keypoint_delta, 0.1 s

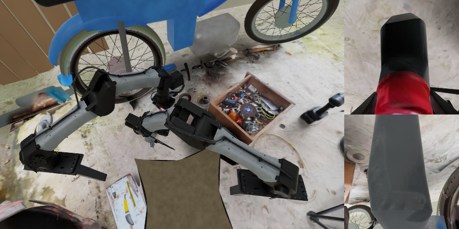R -106 753 372, 20 79 58, -93 -4 37, 96. L -83 718 437, -7 100 -3, 85 4 -53, 48. Camera 1034, -5 87 49, 100 6 0

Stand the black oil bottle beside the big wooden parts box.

R509518510503503495493506495 L506473505478498528551503482
